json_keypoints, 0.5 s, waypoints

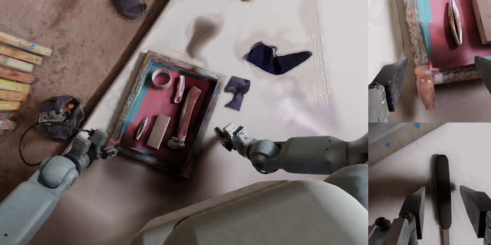R 277 -187 17, 46 19 -87, 38 -92 0, 37. L 375 234 152, 35 -40 -85, -75 -66 0, 68. Camera 129 35 1206, 21 -7 -98, -32 -95 0
{"right": {"points": [221.5, -209.6, 120.8, 265.7, -160.4, 16.6, 287.6, -213.5, 16.6]}, "left": {"points": [332.9, 281.5, 253.9, 342.2, 204.9, 152.0, 408.0, 263.0, 152.2]}}

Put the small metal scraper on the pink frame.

{"right": {"points": [222.8, -210.3, 116.4, 268.2, -164.0, 12.2, 287.9, -211.7, 12.4]}, "left": {"points": [332.8, 281.5, 253.8, 341.8, 204.7, 151.9, 408.1, 263.3, 152.0]}}
